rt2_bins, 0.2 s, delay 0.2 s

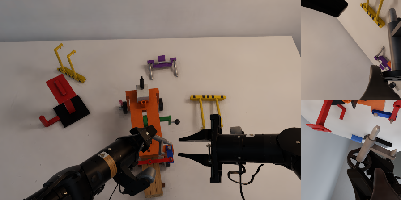R 253 -60 233, 22 87 -45, -95 8 -31, 26. L 291 27 223, 66 -60 -45, -5 57 -82, 39. Camera 15 26 813, 54 -2 -84, -3 -100 0

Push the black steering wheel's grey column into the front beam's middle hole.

0 130 123 124 114 105 138 187 126 126 128 148 127 128 255
